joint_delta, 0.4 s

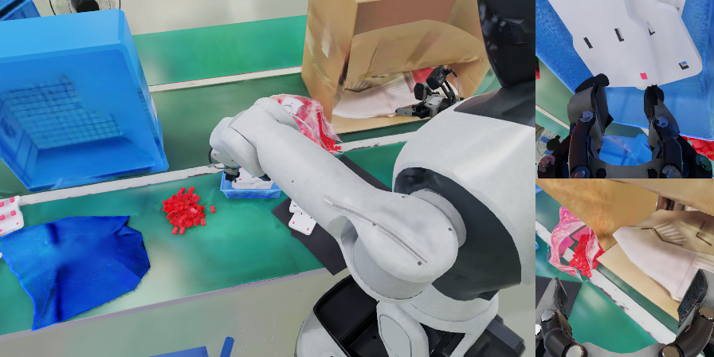R joints -119 -81 123 -126 -60 -34 22, 358 -348 215, 94 24 -24, 25 -97 -1, 120. L joints -10 -86 71 -56 66 -13 16, 560 158 46, 28 -18 -94, -51 80 -31, 36. Camera -57 514 976, 46 -37 -81, -62 -79 0

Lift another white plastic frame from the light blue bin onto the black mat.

L470483474503418368487518
